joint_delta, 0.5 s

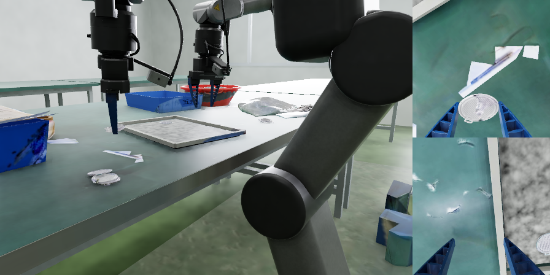R joints -64 -51 72 -97 114 -73 -6, 376 -149 69, 6 1 -100, 34 94 3, 55. L joints -32 61 -45 -115 -125 -80 -15, 315 248 65, 8 -3 -100, -79 61 -8, 41. Camera -237 657 191, 58 -78 -23, -80 -60 0

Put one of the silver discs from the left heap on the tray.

R590312517310527541515501 L275301368700480516600494
